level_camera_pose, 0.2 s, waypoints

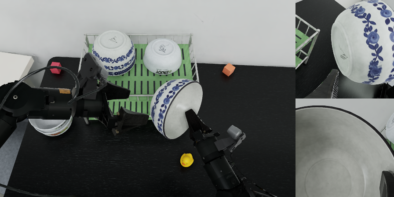R 123 573 297, -38 -8 92, 40 88 24, 6. L -26 455 260, 87 44 22, 40 -40 -82, 100. Camera 859, 1 85 52, 100 -1 0
R531643324462492592540588524006 L493614315587544522540460418100

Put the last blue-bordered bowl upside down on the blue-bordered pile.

R530639324462487592537589527000 L495612313589540520538456419100
